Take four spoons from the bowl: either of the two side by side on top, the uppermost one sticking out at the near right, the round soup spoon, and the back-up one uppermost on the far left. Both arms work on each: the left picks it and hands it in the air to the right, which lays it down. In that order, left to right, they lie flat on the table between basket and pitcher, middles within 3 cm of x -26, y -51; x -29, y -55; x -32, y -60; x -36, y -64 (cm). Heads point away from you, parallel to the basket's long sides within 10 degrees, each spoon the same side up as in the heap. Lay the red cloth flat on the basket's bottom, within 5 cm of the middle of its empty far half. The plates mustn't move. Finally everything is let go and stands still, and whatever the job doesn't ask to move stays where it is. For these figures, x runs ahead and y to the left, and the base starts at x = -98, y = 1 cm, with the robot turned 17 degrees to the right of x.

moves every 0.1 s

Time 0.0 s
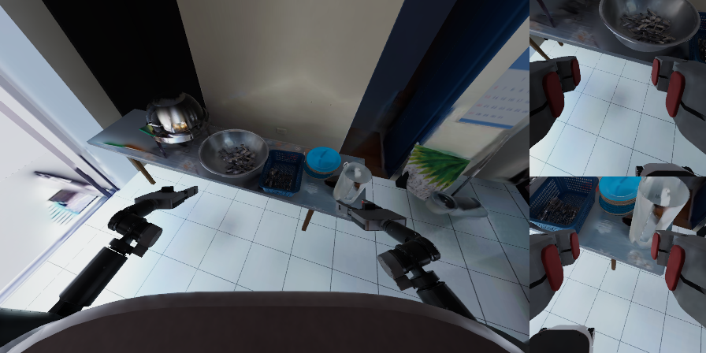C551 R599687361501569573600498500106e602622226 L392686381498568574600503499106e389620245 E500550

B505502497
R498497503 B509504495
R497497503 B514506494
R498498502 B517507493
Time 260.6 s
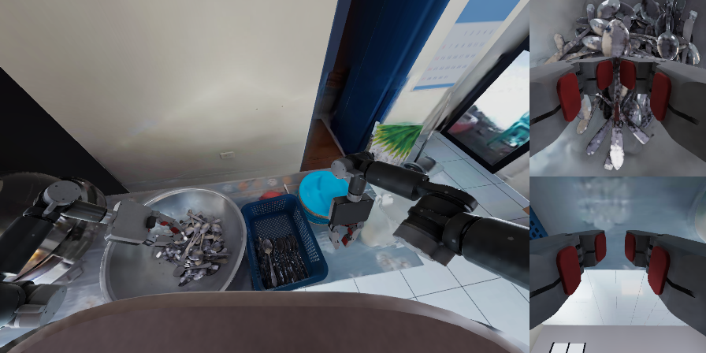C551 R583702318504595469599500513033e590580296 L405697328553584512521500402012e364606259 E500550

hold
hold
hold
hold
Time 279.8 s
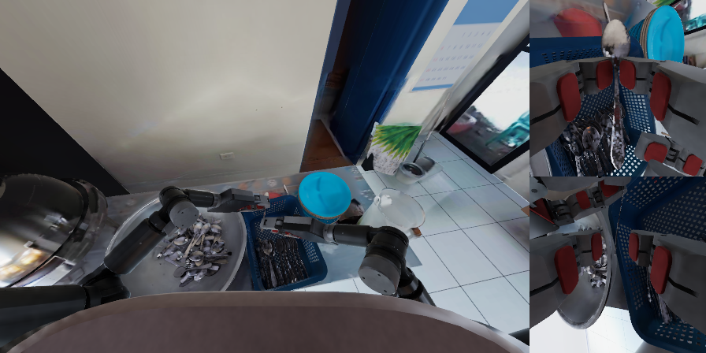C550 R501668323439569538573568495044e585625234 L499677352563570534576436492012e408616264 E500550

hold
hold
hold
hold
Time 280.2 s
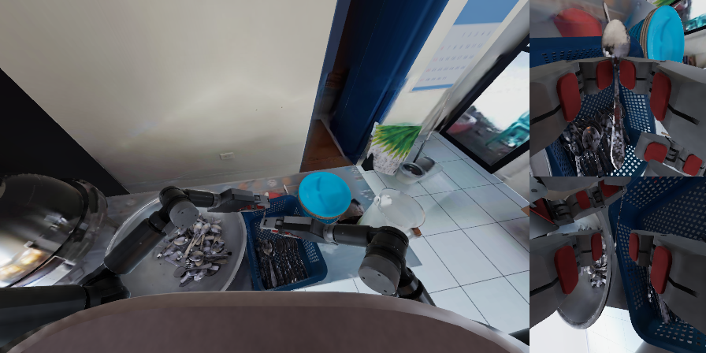C550 R501668323439569538573568495044e585625234 L499677352563570534576436492012e408616264 E500550

hold
hold
R500500500500500500505
hold
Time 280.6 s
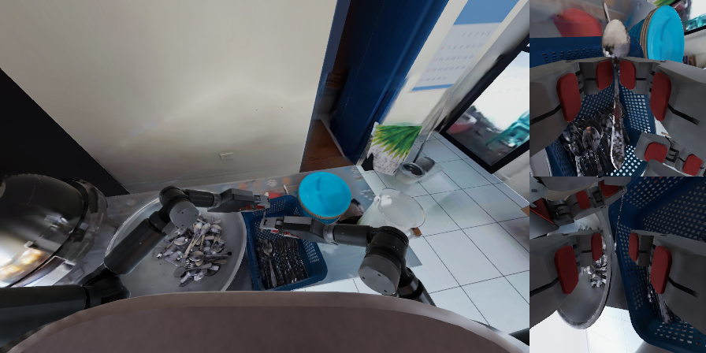C550 R501668323439569538573568495044e585625234 L499677352563570534576436492012e408616264 E500550

hold
hold
hold
hold
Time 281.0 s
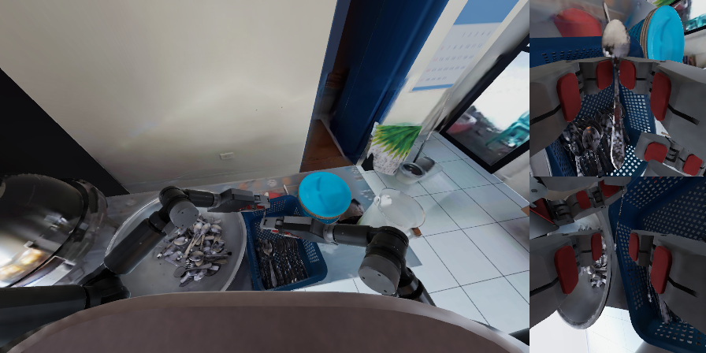C550 R501668323439569538573568495043e585625234 L499677352563570534576436492012e408616264 E500550

hold
hold
hold
hold
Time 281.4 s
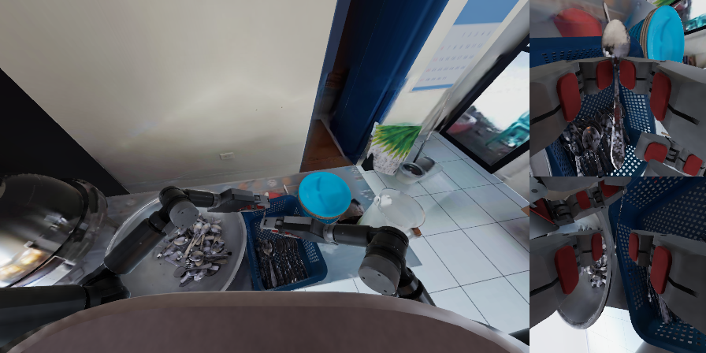C550 R501668323439569538573568495044e585625234 L499677352563570534576436492012e408616264 E500550

hold
R497502502
R495504504
R495505503500500500495
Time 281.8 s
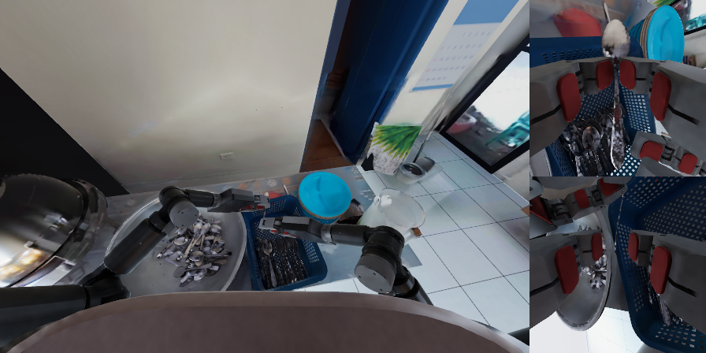C550 R500669323439569538573568495043e585625234 L499677352563570534576436492012e408616264 E500550

R496504503
R496504503500500500505
R496503502
R497503502
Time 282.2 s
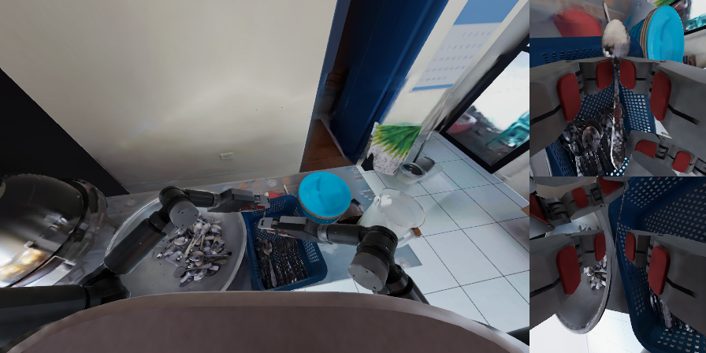C550 R498671324439569538573568495036e584624235 L499677352563570534576436492012e408616264 E500550

R498503502
R498502501500500500496
R497502501500500500493
R498502501
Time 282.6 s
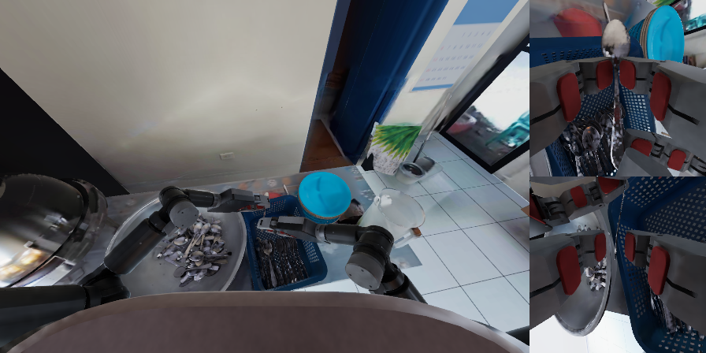C550 R497672325439569538573568495033e584624235 L499677352563570534576436492012e408616264 E500550

R498502501
R498501502
R499501501
R499501501
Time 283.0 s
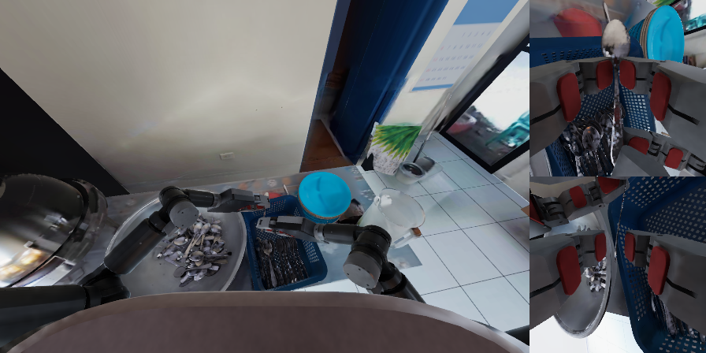C550 R496673326439569538573568495033e583624235 L499677352563570534576436492012e408616264 E500550

R498501501
R498501501
R499501501e504500503
R499501501500500500507e505500503
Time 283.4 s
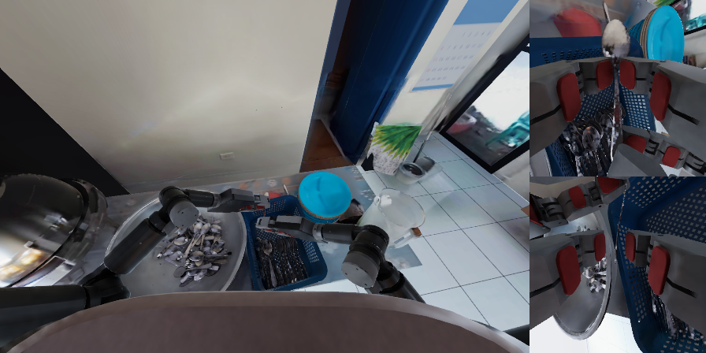C550 R496673326439569538573568495034e584624236 L499677352563570534576436492012e408616264 E500550

R499502501
R499502501
R499501501500500500506
R498501501
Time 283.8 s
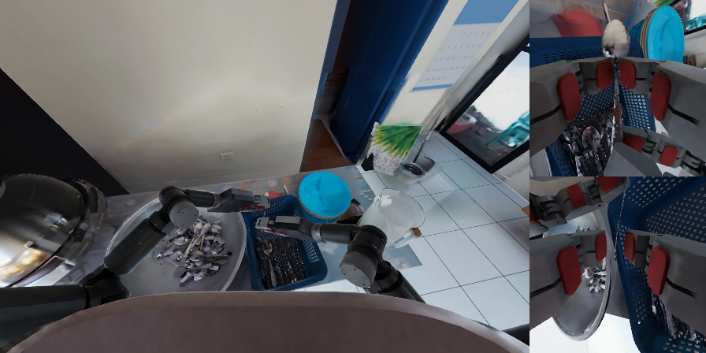C550 R495674326439569538573568495029e584624236 L499677352563570534576436492012e408616264 E500550

hold
R500500500500500500496
R500500500500500500492
hold
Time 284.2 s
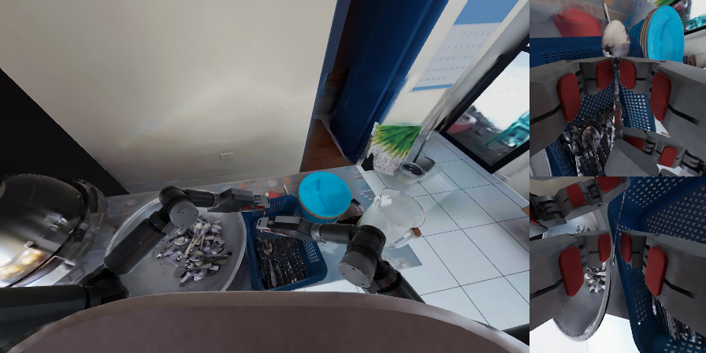C550 R495675327438569538573568495023e584624236 L499677352563570534576436492012e408616264 E500550

hold
hold
hold
hold
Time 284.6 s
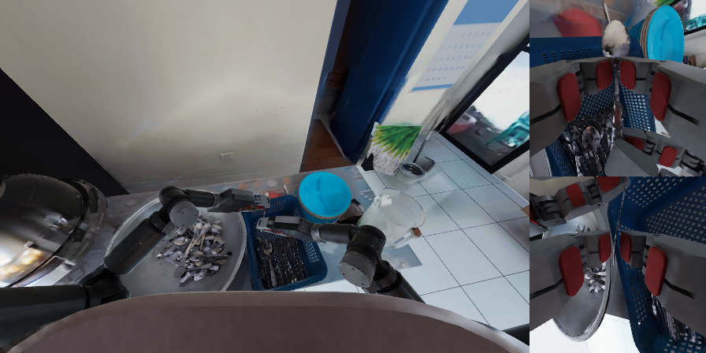C550 R495675327438569538573568495023e584624236 L499677352563570534576436492012e408616264 E500550

hold
hold
hold
hold
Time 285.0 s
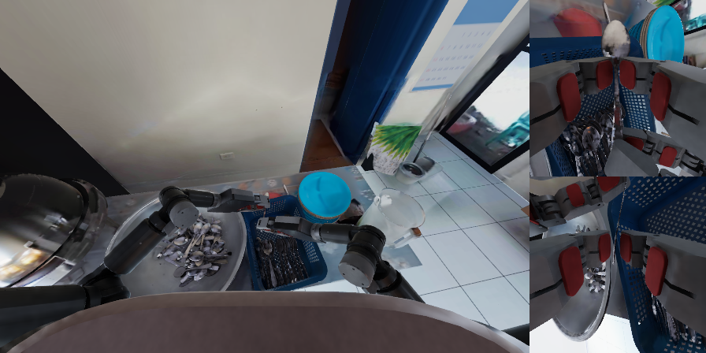C550 R495675327438569538573568495023e584624236 L499677352563570534576436492012e408616264 E500550

hold
hold
hold
hold
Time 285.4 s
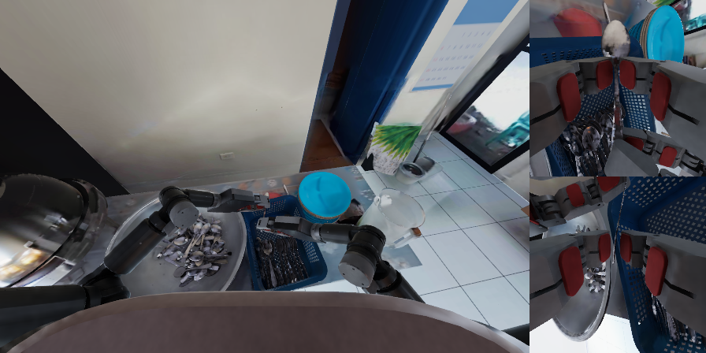C550 R495675327438569538573568495023e584624236 L499677352563570534576436492012e408616264 E500550

hold
hold
hold
hold
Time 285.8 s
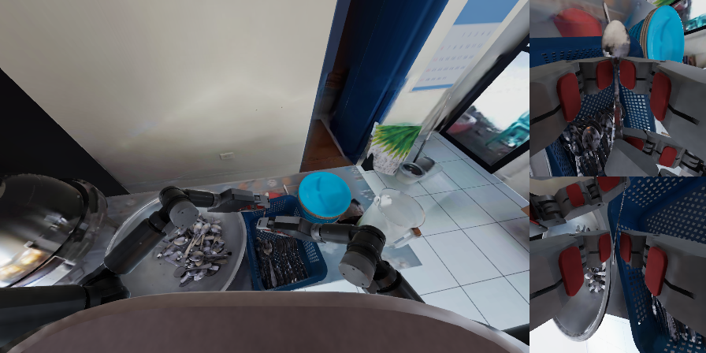C550 R495675327438569538573568495021e584624237 L499677352563570534576436492012e408616264 E500550

hold
hold
hold
hold
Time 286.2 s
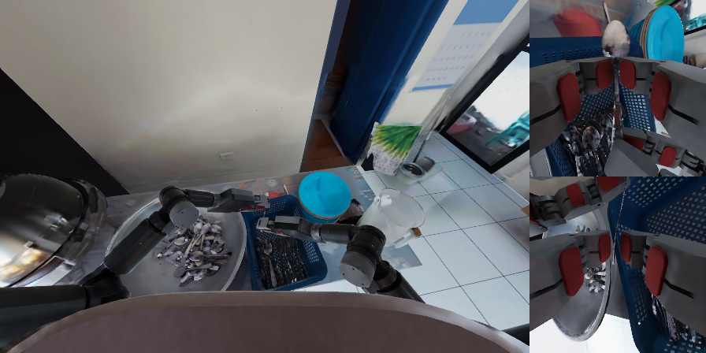C550 R495675327438569538573568495023e584624237 L499677352563570534576436492012e408616264 E500550

hold
hold
hold
hold
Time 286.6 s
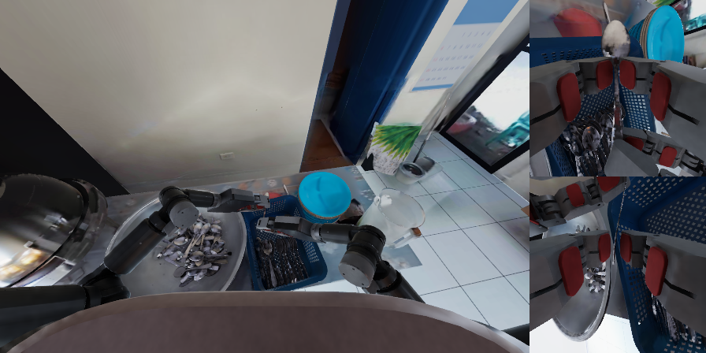C550 R495675327438569538573568495023e584624237 L499677352563570534576436492012e408616264 E500550

hold
hold
hold
hold
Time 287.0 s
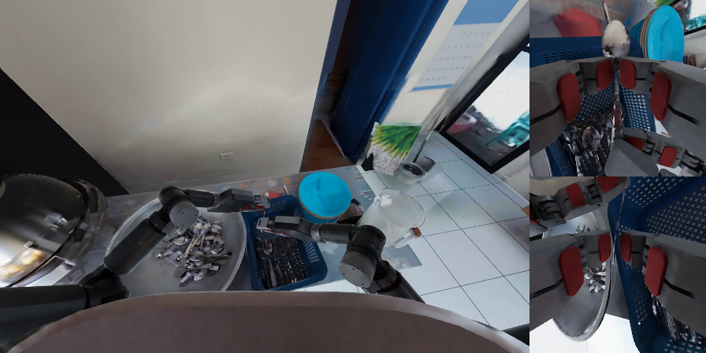C550 R495675327438569538573568495023e584624237 L499677352563570534576436492012e408616264 E500550

hold
hold
hold
hold
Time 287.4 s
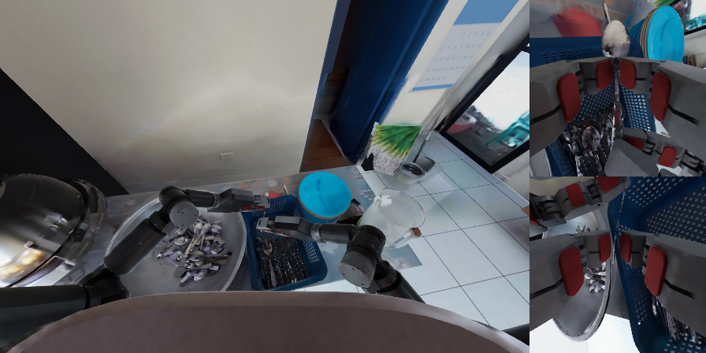C550 R495675327438569538573568495023e584624237 L499677352563570534576436492012e408616264 E500550

hold
hold
hold
hold
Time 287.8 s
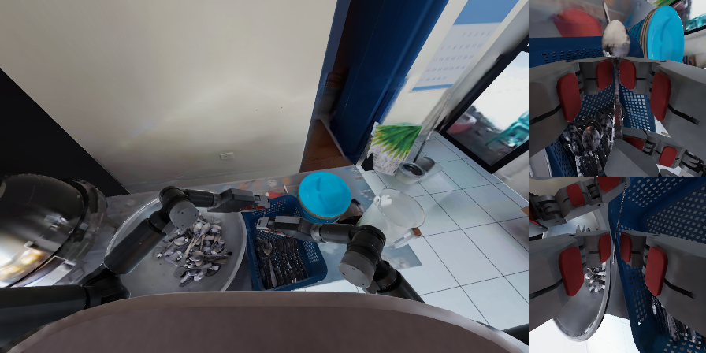C550 R495675327438569538573568495021e584624237 L499677352563570534576436492012e408616264 E500550

hold
hold
hold
R500499500500500500484
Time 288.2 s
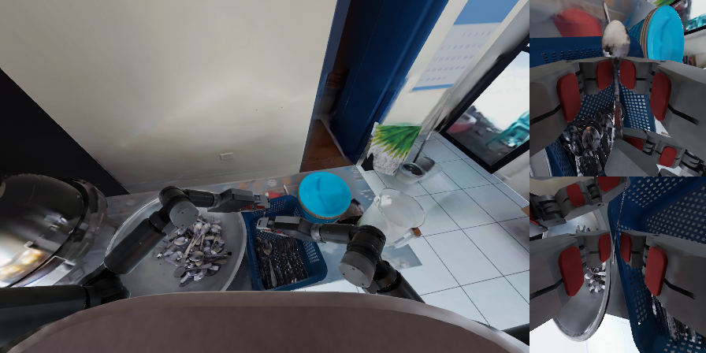C550 R495675327438569538573568495021e584624237 L499677352563570534576436492012e408616264 E500550

R500499500500500500488
hold
R500499500500500500507
hold
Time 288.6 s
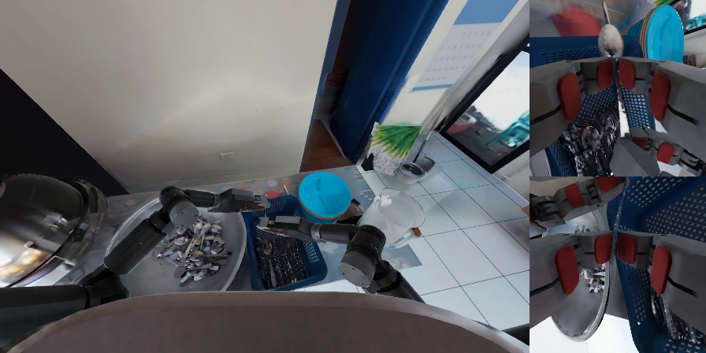C550 R495675327439569538573568495006e584624237 L500677352563570534576436492012e408616264 E500550

R500499500500501500505
R500499500500501500507
hold
R500500500500500500505
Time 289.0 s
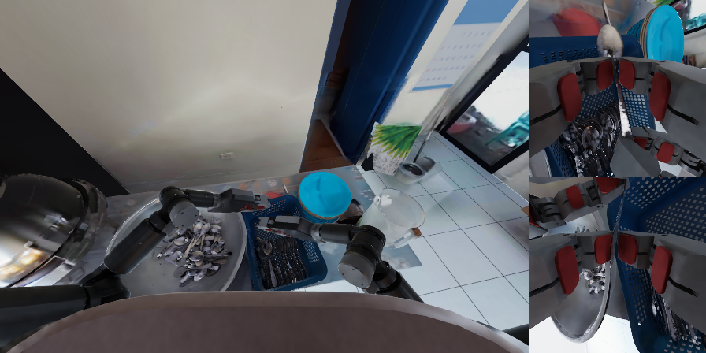C550 R495675327439569539573568495005e584624236 L500677352563570534576436492012e408616264 E500550

hold
R501499500500500500506
R500499500500500500505
R500500500500500500505
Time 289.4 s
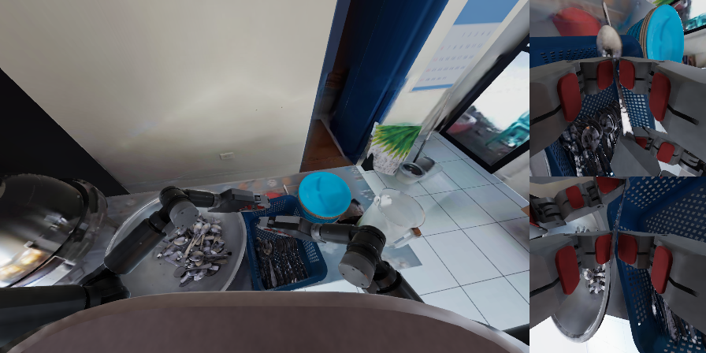C550 R495675327439569539573568495005e584624236 L500677352563570534576436492012e408616264 E500550

R500500500500500500505
hold
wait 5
R500499500500500500520
R500500500500500500520
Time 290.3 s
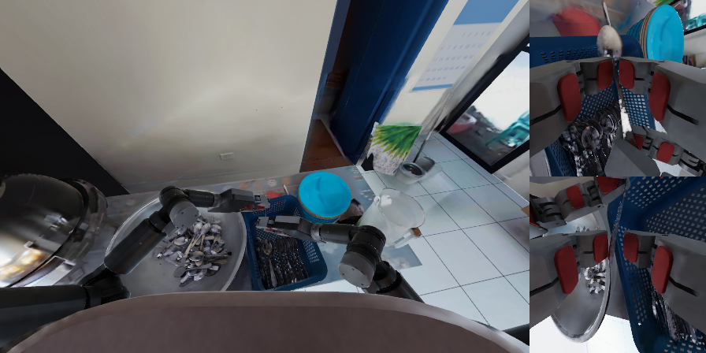C550 R495675327439569539573568495019e584624236 L500677352563570534576436492012e408616264 E500550

R501499500500500500509
R502498499
R504494497
R506492496
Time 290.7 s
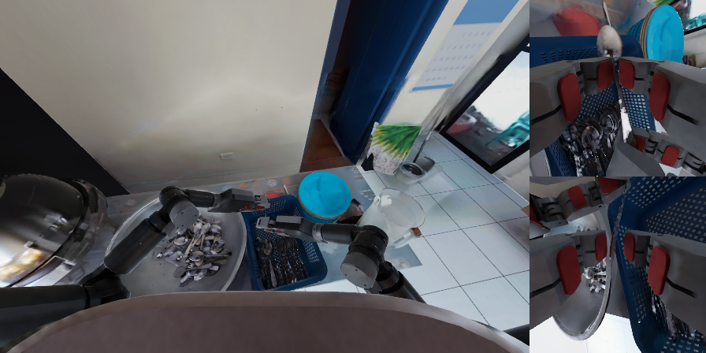C550 R496673326439569538573568495029e584624236 L500677352563570534576436492012e408616264 E500550

R504495498
R501498499
hold
R500499500500500500505
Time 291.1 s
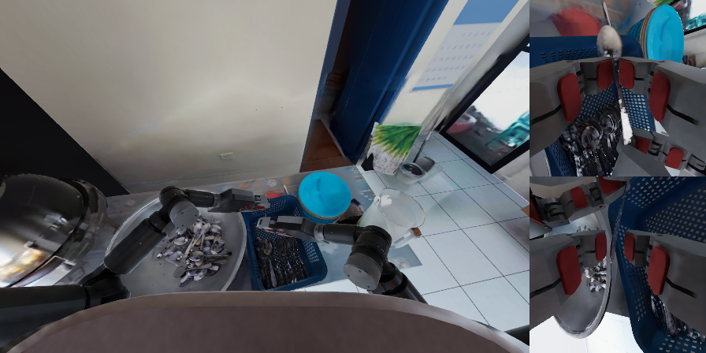C550 R497673326439569538573568495029e585624236 L500677352563570534576436492012e408616264 E500550

hold
hold
R500500500500500500506
hold
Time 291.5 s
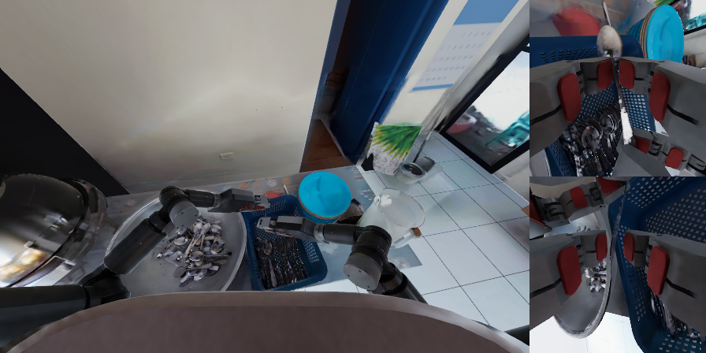C550 R497673326439569538573568495026e585624236 L500677352563570534576436492012e408616264 E500550

hold
hold
hold
hold
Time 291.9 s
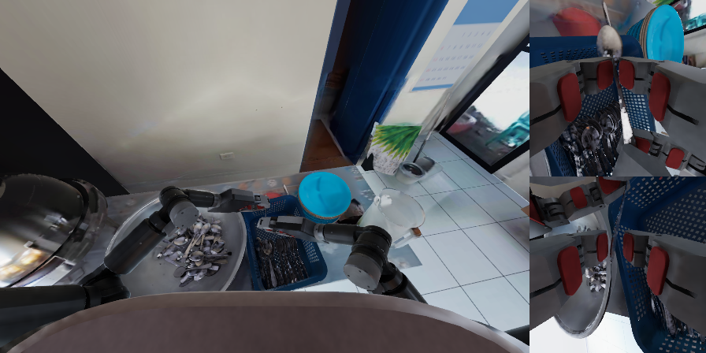C550 R497673326439569538573568495027e585624236 L500677352563570534576436492012e408616264 E500550

hold
R500499500500500500505
hold
hold
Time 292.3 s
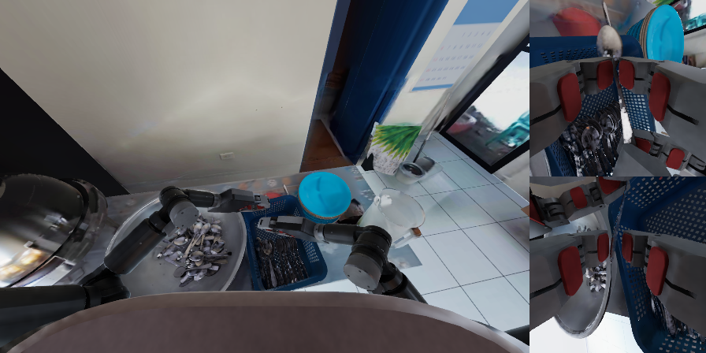C550 R497673326439569538573568495025e585624236 L500677352563570534576436492012e408616264 E500550

hold
R500499500500500500505
hold
hold
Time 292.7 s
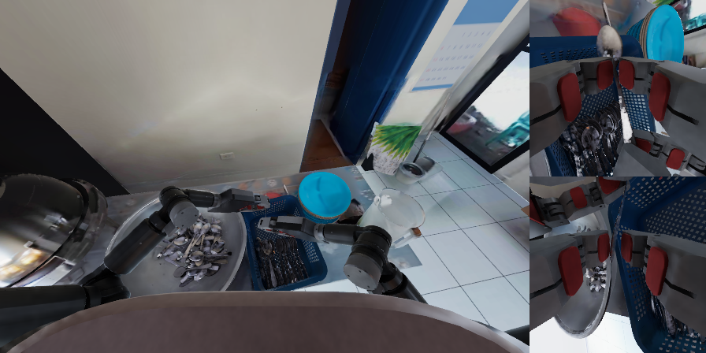C550 R497673326439569538573568495027e585624236 L500677352563570534576436492012e408616264 E500550

R501500500500500500505
hold
hold
hold
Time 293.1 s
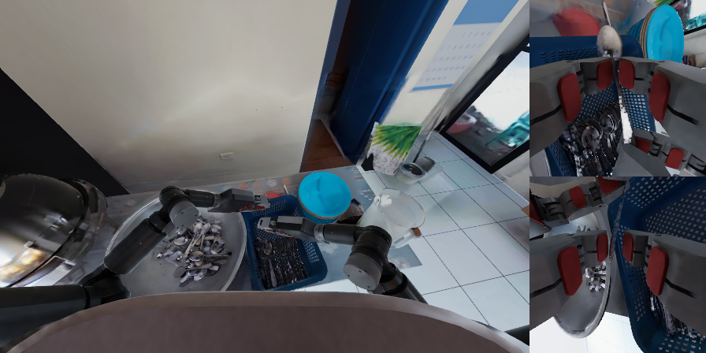C550 R497673326439569538573568495026e585624236 L500677352563570534576436492012e408616264 E500550

hold
hold
hold
R500499500500500500506
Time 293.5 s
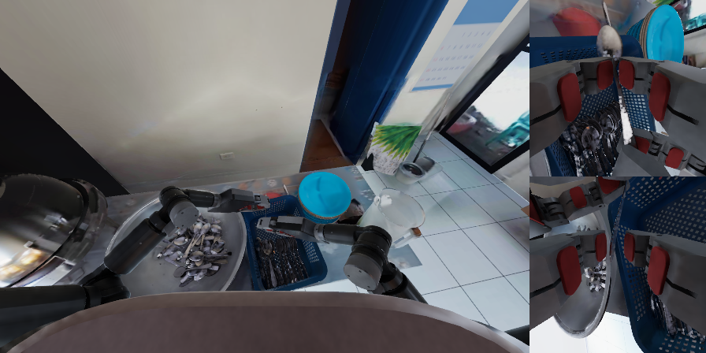C550 R497673326439569538573568495030e585624236 L500677352563570534576436492012e408616264 E500550

hold
hold
hold
hold
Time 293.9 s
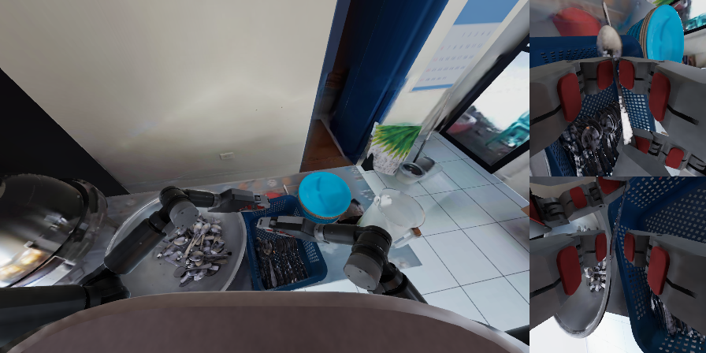C550 R497673326439569538573568495028e585624236 L500677352563570534576436492012e408616264 E500550

hold
hold
hold
hold
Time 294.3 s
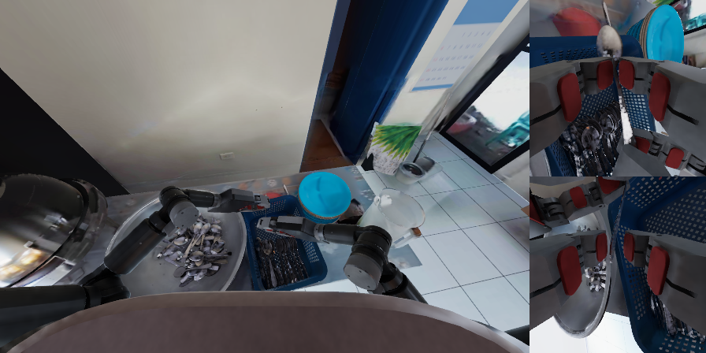C550 R497673326439569538573568495027e585624236 L500677352563570534576436492012e408616264 E500550

hold
hold
hold
hold
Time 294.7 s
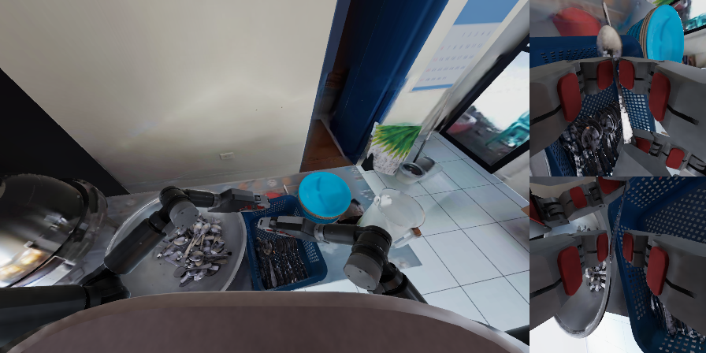C550 R497673326439569538573568495026e585624236 L500677352563570534576436492012e408616264 E500550

hold
hold
hold
hold
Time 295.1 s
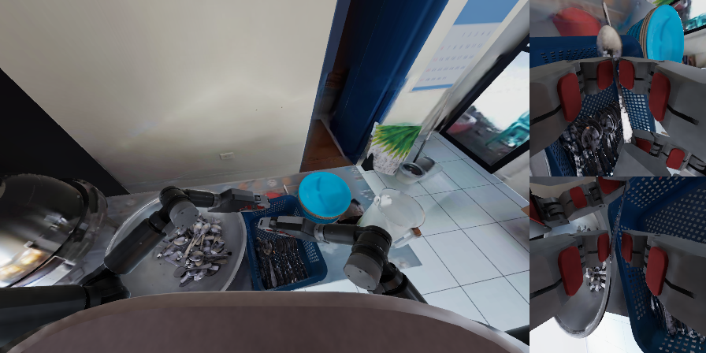C550 R497673326439569538573568495024e585624236 L500677352563570534576436492012e408616264 E500550

hold
hold
hold
hold
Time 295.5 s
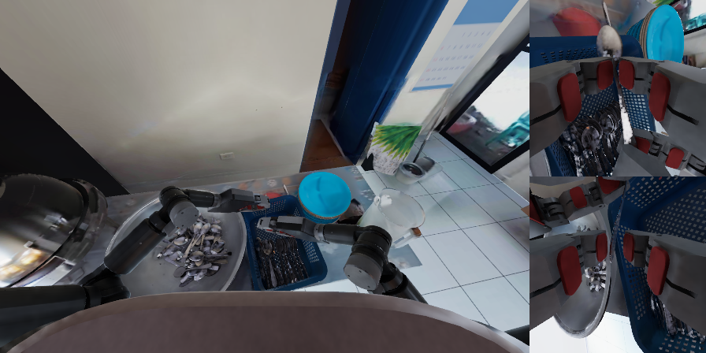C550 R497673326439569538573568495030e585624236 L500677352563570534576436492012e408616264 E500550

hold
hold
hold
R500500500500500500505
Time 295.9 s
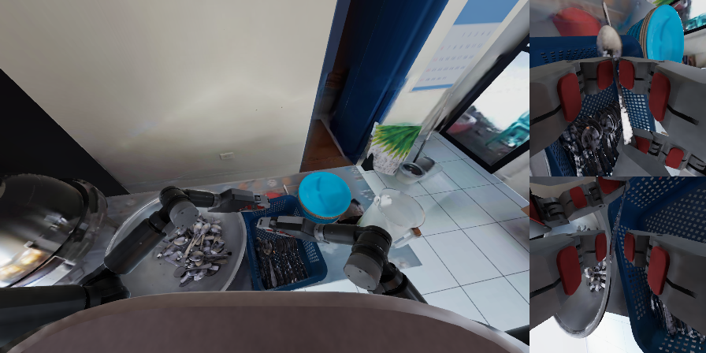C550 R497673326439569538573568495030e584624237 L500677352563570534576436492012e408616264 E500550

hold
R501498500497499495500
R503495501495498490500
R501490504495497489505
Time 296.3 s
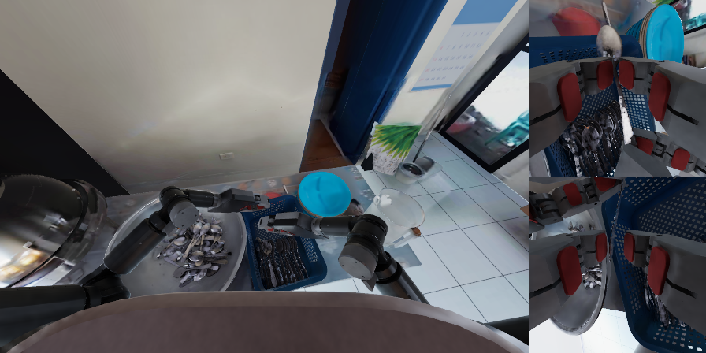C550 R498672325445577533580560493028e580622244 L500677352563570534576436492012e408616263 E500550

R502492503495497488500
R500494503498498493500
R498496503500499499505e506497513
R499500501500500500478e511500508
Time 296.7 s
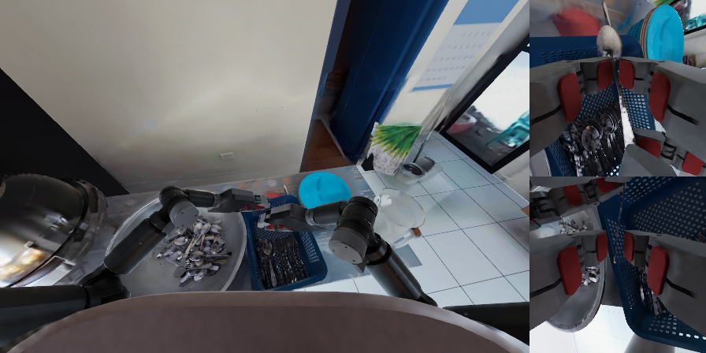C550 R498671326451582529584553492020e577618253 L500677352563570534576435492012e408616264 E500550

R501501501500500499481
hold
R499500500500500500507
hold
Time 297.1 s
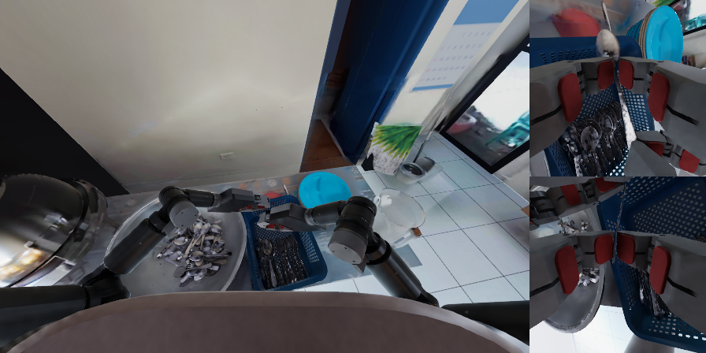C550 R498671326451582529585553493006e578618254 L500676352563570534576435492012e408616264 E500550

hold
R500500500500500500507
hold
hold
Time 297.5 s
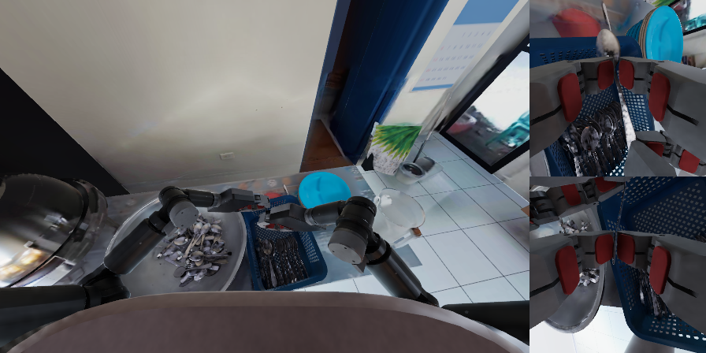C550 R498671326451582529585553493006e578618254 L500676352563570534576435492012e408616264 E500550

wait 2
L500500500500500500519
L500499500500500500519
L500499500500500500506
L500499500500500500505
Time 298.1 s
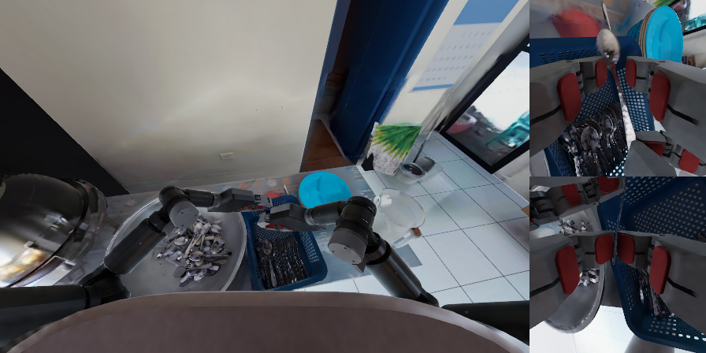C550 R498671326451582529585553493006e578618254 L500676352563570534576435492028e407616263 E500550

L498497499
Re506500503 L497496498
Re506500503 L494494496500500500506
L491492495
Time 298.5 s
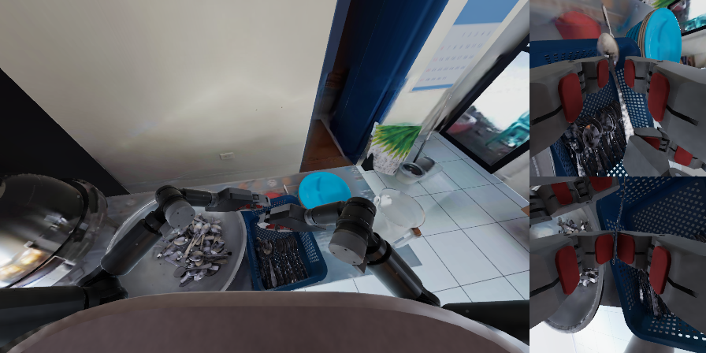C550 R498671326451582529585553493006e579618255 L498674352563569535576435491025e406616263 E500550

L490491495
L490492494500500501508
L490492494
L490491494
